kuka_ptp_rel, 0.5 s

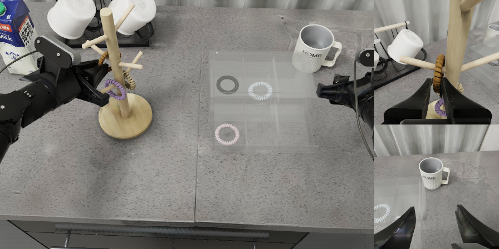R joints -8 83 -78 4 33 -4, 435 -326 216, 84 -5 -54, -5 -100 0, 54. L joints -7 89 -73 -71 27 77, 458 161 197, 80 -48 -36, -52 -85 0, 9. Camera -7 -33 793, 50 2 -87, 4 -100 0

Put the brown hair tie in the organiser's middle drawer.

R: GRIP(54.8)
L: PTP_REL {A1 3.76, A2 1.25, A3 -6.24, A4 6.07, A5 5.06, A6 -6.78}
L: GRIP(2.8)
